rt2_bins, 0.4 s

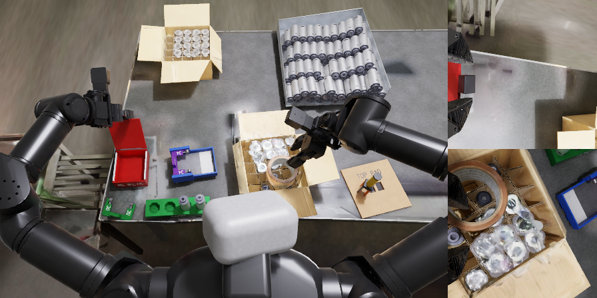R 438 -176 182, 13 35 -93, 94 -34 0, 48. L 590 409 191, 50 4 -87, 7 -100 -1, 43. Camera -38 29 1153, 46 2 -89, 1 -100 -1

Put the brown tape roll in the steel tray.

0 131 136 109 129 129 128 164 119 128 142 128 128 128 132
